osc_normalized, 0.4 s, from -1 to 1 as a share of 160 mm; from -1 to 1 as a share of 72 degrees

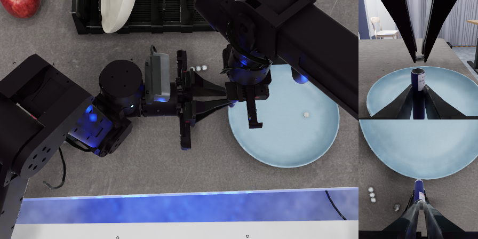R 275 -89 132, 0 -1 -100, -100 -5 0, 7. L 277 -79 89, 3 -100 0, -100 -3 0, 12. Camera 2 23 845, 30 -2 -95, -1 -100 2

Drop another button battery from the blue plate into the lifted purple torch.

[0.004, 0.007, -0.003, 0.000, 0.000, 0.000, 0.93, 0.000, 0.000, 0.000, 0.000, 0.000, 0.000, 1.00]
